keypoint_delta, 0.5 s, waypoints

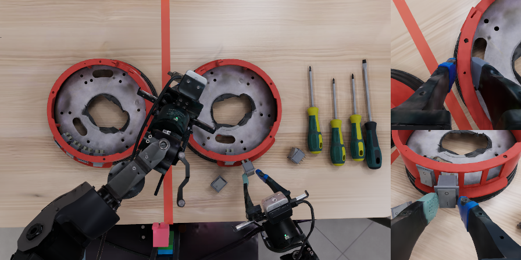R 146 738 -96, -37 47 80, 91 3 40, 24. L 9 742 85, 23 76 60, 88 9 -46, 13. Camera 808, 4 100 0, 100 -4 0

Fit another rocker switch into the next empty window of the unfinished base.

R495505505523501510479499491 L502502498485504501508507489
